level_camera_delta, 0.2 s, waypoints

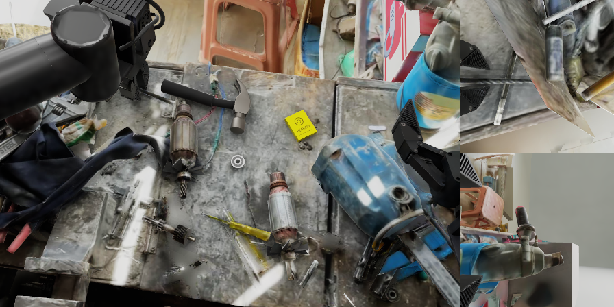R 299 492 277, 5 25 97, 100 1 -5, 103. L -191 711 422, -8 100 3, 38 1 93, 21. Camera 725, 0 93 37, 100 0 0

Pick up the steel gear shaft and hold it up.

L499498500500501500501
